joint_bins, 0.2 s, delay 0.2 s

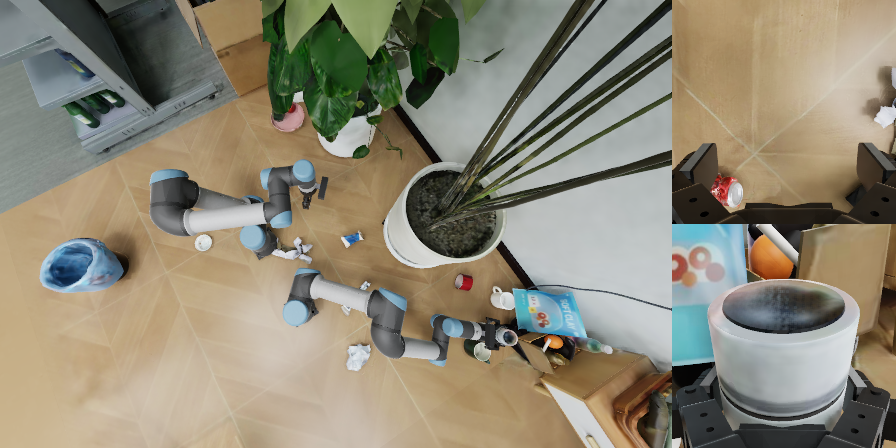R joints -227 -29 66 -202 -85 -2, 754 -801 167, 71 -65 -27, -67 -74 0, 64. L joints -205 -116 115 -88 -90 19, 330 201 308, -2 1 -100, -69 -73 1, 85. Camera 222 -190 1437, 12 19 -97, 85 -53 0

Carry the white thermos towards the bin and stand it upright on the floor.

128 127 129 129 128 128 73 128 128 128 128 128 128 255
